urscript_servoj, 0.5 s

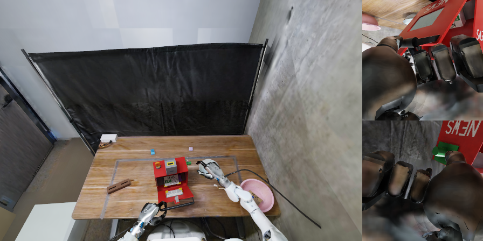R joints -59 -63 -16 -98 -32 31 -39, 527 -166 263, 42 83 -38, -65 -2 -76, 36, tips 2 -134 244, 2 -182 245, 13 -140 144, 30 -147 140, 45 -146 122. L joints 118 25 -8 -148 51 -19 2, 282 53 222, 32 -71 -63, 92 7 38, 12, tips -36 147 235, -37 168 234, -17 145 148, 0 151 137, 18 158 128. Camera -85 -9 1340, 71 -4 -71, -5 -100 1
servoj([-1.0219, -1.0921, -0.2834, -1.7128, -0.5669, 0.5494, -0.6891]) # right
rq_move(157) # right
set_thumb([0.002, -0.134, 0.244]) # right
set_index([0.002, -0.182, 0.245]) # right
set_middle([0.013, -0.140, 0.144]) # right
set_ring([0.030, -0.147, 0.140]) # right
set_little([0.045, -0.146, 0.122]) # right
servoj([2.0613, 0.4450, -0.1384, -2.5802, 0.8909, -0.3253, 0.0394]) # left
rq_move(222) # left
set_thumb([-0.036, 0.147, 0.235]) # left
set_index([-0.037, 0.168, 0.234]) # left
set_middle([-0.017, 0.145, 0.148]) # left
set_ring([0.000, 0.151, 0.137]) # left
set_little([0.018, 0.158, 0.128]) # left

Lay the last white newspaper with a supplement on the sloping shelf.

servoj([-0.9086, -1.1194, -0.3148, -1.7590, -0.4850, 0.5185, -0.4730]) # right
rq_move(158) # right
servoj([1.8053, 0.5000, -0.2043, -2.7053, 0.5670, -0.0398, -0.3964]) # left
rq_move(255) # left
